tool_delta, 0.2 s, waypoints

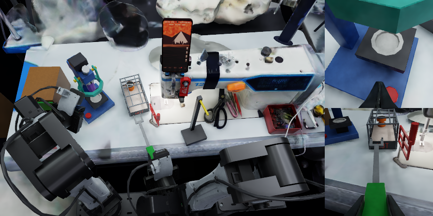R -29 760 238, -35 29 89, 93 4 36, 21. L -275 760 402, 32 63 70, 89 4 -45, 0. Camera 826, 0 88 47, 100 0 0

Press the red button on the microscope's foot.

R500509501497502497479 L491512501497498496500
